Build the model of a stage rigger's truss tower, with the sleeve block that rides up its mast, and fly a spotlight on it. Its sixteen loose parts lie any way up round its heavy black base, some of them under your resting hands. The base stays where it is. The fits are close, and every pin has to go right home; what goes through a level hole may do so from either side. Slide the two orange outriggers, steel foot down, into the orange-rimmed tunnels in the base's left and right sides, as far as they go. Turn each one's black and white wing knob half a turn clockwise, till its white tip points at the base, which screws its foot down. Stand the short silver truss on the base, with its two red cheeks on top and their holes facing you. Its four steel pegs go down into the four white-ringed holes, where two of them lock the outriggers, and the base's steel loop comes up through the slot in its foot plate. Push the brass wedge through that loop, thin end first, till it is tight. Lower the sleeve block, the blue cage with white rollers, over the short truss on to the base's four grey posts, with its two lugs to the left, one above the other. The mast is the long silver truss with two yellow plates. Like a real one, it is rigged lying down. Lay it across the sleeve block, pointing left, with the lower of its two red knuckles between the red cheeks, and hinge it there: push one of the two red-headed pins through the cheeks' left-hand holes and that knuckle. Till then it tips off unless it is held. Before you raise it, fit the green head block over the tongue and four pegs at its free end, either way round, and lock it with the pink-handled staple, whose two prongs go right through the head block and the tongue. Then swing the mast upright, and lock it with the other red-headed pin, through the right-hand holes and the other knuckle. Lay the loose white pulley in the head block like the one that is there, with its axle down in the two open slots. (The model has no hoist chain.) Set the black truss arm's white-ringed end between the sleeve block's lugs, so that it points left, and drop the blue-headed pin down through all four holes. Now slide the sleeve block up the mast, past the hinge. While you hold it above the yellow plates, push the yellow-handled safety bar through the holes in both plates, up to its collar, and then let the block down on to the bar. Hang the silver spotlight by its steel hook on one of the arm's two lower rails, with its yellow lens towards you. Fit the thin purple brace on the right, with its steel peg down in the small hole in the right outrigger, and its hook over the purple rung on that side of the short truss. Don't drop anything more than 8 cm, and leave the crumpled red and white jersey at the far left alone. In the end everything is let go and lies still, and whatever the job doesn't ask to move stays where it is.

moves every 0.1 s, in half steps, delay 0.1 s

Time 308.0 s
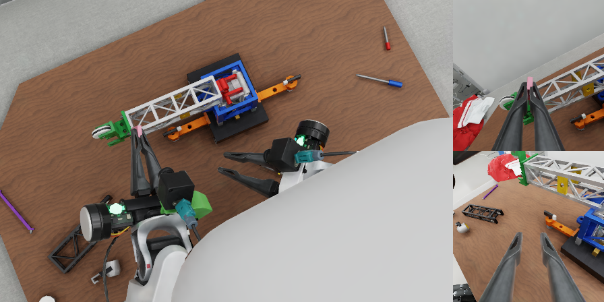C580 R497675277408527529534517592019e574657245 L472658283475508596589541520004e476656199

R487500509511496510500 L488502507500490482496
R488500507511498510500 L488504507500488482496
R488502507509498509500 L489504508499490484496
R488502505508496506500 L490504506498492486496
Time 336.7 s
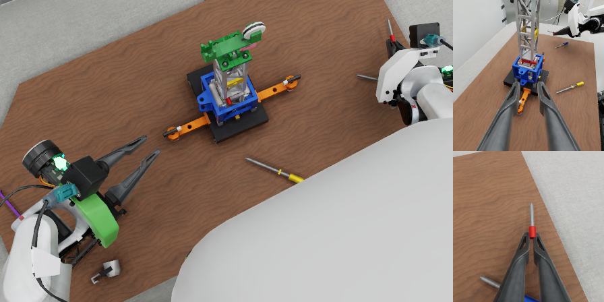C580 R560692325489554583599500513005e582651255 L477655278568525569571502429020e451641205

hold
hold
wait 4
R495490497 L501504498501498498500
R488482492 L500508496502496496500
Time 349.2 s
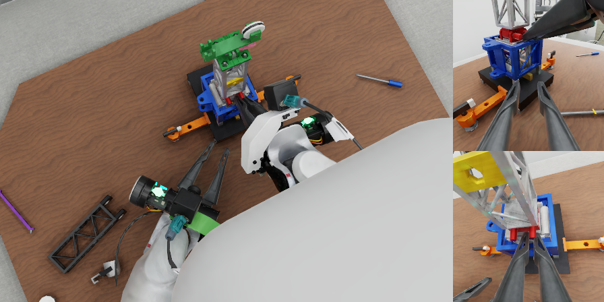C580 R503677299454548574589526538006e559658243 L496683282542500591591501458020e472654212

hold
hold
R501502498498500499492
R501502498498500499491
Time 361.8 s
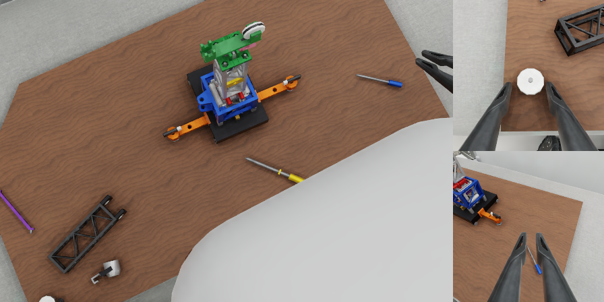C580 R560662308429539559564501577011e603638242 L435699228467562572591500542036e456637176

L496506507
L500504504
hold
L500502500500502500464
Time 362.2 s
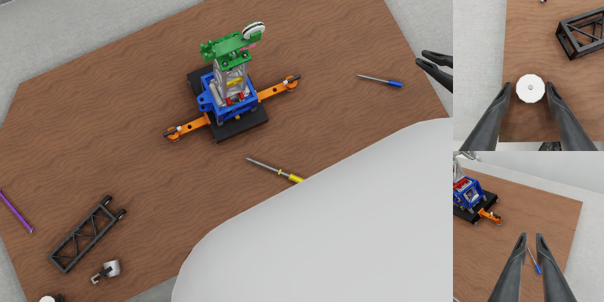C580 R560662308429539559564501577011e603638242 L434700230467562572591500542036e456638177

L500500500500502500464
L500500500500500500477
L500500500500500500477
L501500498500500500477
L501492498
L500484500
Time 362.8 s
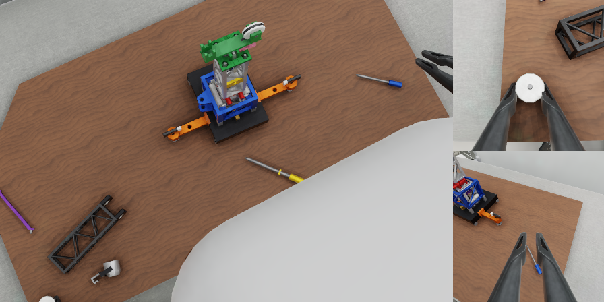C580 R560662308429539559564501577011e603638242 L435700229468562572591500541024e456638177

L498476499
L498472499
L498472499
L500472500
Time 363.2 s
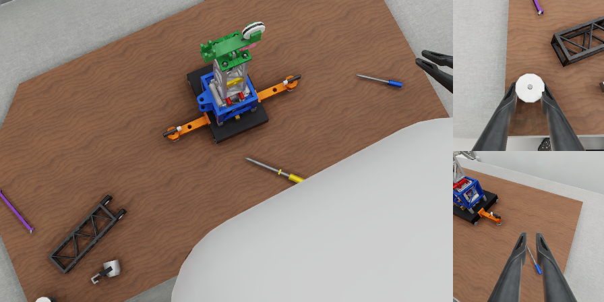C580 R560662308429539559564501577011e603638242 L434695230468561572591500541024e455634175

L501478498
L499490497
hold
hold
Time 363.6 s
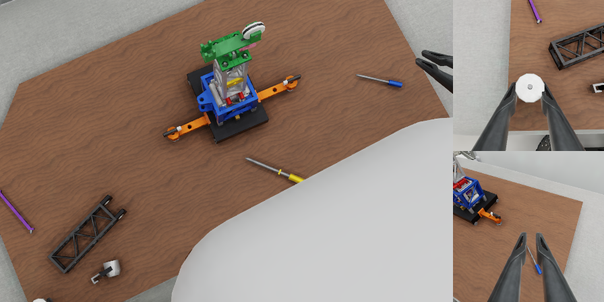C580 R560662308429539559564501577011e603638242 L435692229468562572591500541024e453631174

hold
R494500490505494504526 L507492504501504494490
R490498479507490508526 L516486508503508486490
R487504476505490507515 L522484511503508484490
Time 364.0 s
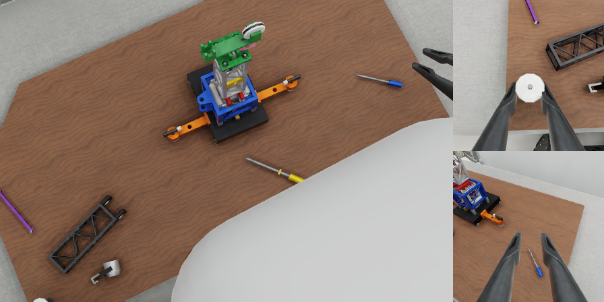C580 R559661307427535558562500578027e603638242 L436691230471562573592497539024e453630174

R485504477505490507500 L524484510503508486490
R483504476505490509500e507490499 L524484510503510484490
R483502476503488508500e512486503 L522484509503510484490
R490504484501492503500 L514490507503506490490
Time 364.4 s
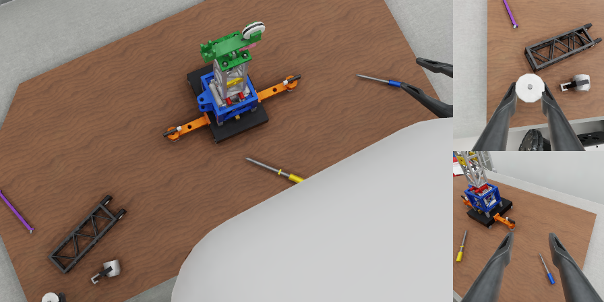C580 R556662302420528554556501583035e603638240 L440687232483563576593485533024e451627174

R487504485503494504500 L517492506503504490490
R481504480505490507500 L522488509502506487490
R478504476505490507500e505494504 L524488510503508486490
R479504479505490507500e505492507 L523488511503508486490
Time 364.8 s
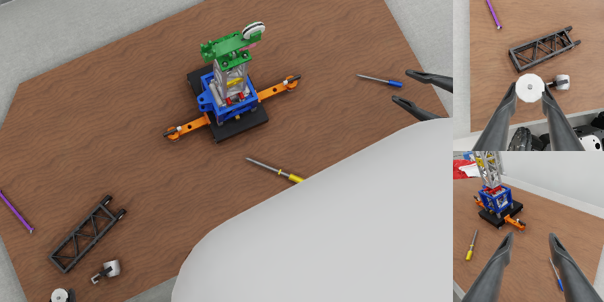C580 R552662298416523549551500586035e603637240 L444685234492563578593476529024e450625174

R482506478505490504500 L522488511502508487490
R481504480504492506500 L522488511503508488490
R478504480504492506500 L522488511503506488490
R478504480505490507500e500500509 L523488511503506488490
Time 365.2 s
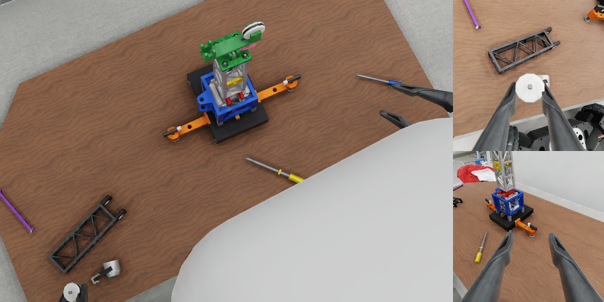C580 R549663294412518544545500589035e603637240 L449683236502562579591467524024e449624174

R478504480505490507500e500498509 L523488511503506488490
R478506480505490504500 L524490510503506488490
R483504485504494506500 L518492509503506490490
R483504485504494506500 L520492510503506490490
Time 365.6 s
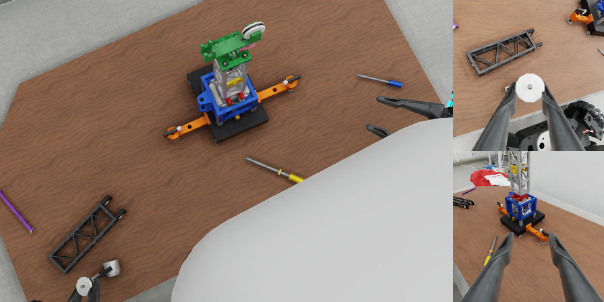C580 R544664290409512539539498592035e603638241 L454681238510560580589459519024e449624174

R479504483504492506500 L524492510503506488490
R478504482504492506500 L524492510502506487490
R477504480504492506500e496504507 L523492511502506487490
R477504480504492506500e496504509 L525490512503508488490
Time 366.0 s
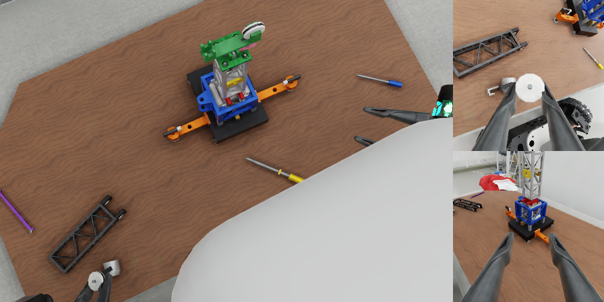C580 R540665286406507534534498594035e601640241 L458679239518557580587452515024e449625175

R479506483505492504500 L524490510503506488490
R479506483504494506500 L524492510503506488490
R478504482504494506500 L524492510503506488490
R475504483505492507500 L523492511503506488490
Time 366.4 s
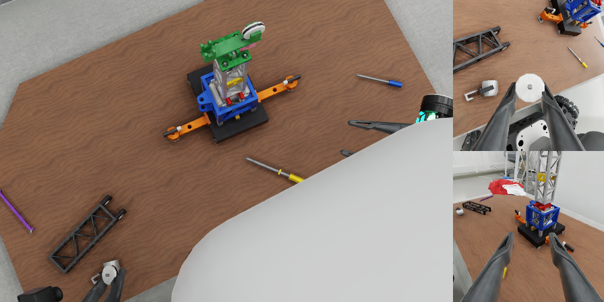C580 R536666282404502529528496596035e599642242 L463678241526554580583445510024e450626175

R475504483505492507500 L525492512503506488490
R478504482504492506500 L525492512503506488490
R478504482504492506500 L523492511502506487490
R484504488503496504500 L516494508502504492490
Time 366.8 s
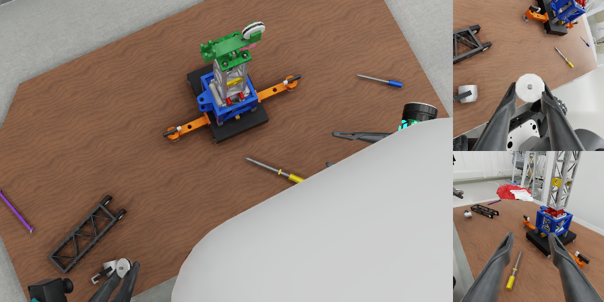C580 R531667279403497523523494597035e597645242 L468676244534550580578438506024e450628176

R484502488503496504500 L516494508504504493490
R478504485505494504500 L522494509503506490490
R475504483504492506500 L526492511503506488490
R477504484504492506500e488510510 L525492512503506488490
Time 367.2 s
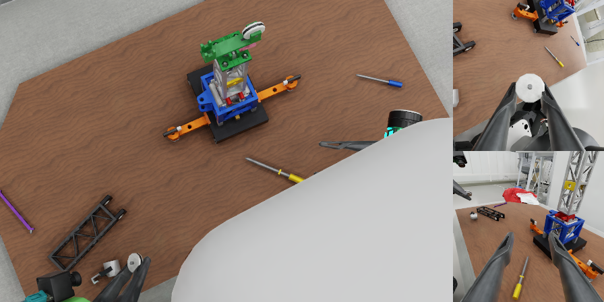C580 R527668276402494519519493598035e594647242 L472675245539547579575433502023e451630177

R477504484505492507500 L523492511503506488490
R477504484506492505500 L523492511503506488490
R483502489503496504500 L516494508502504492490
R483502489503496504500 L516494508502504492490
